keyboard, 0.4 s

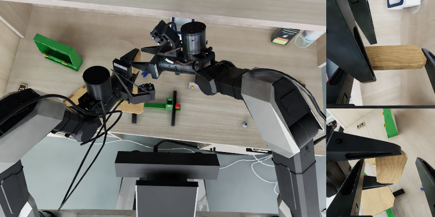R -67 591 291, -89 35 30, 42 38 82, 61. L -77 613 283, 44 38 81, -8 92 -39, 75. Camera 830, 0 97 23, 100 0 0

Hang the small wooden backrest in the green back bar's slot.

R> x57 L> x41
